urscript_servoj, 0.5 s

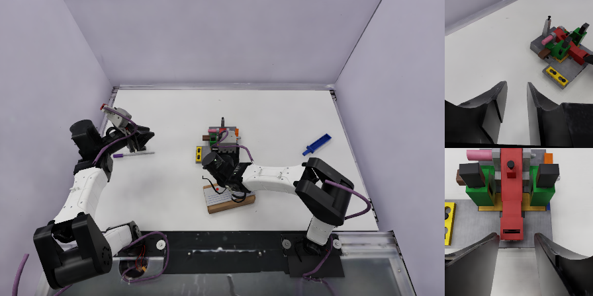R joints 59 104 59 0 51 35, 316 -7 84, 90 -2 -44, -2 -100 2, 43. L joints 16 68 39 12 60 13, 340 261 213, 71 -69 -16, -69 -72 3, 28. Camera -109 13 853, 51 -1 -86, -1 -100 1
servoj([1.0267, 1.8096, 1.0260, -0.0006, 0.8983, 0.6085]) # right
rq_move(135) # right
servoj([0.2812, 1.1787, 0.6762, 0.2159, 1.0452, 0.2275]) # left
rq_move(177) # left

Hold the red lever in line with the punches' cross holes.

servoj([1.0283, 1.8171, 1.0235, 0.0262, 0.8674, 0.6009]) # right
rq_move(134) # right
servoj([0.2859, 1.2113, 0.6671, 0.2715, 1.0753, 0.2461]) # left
rq_move(175) # left
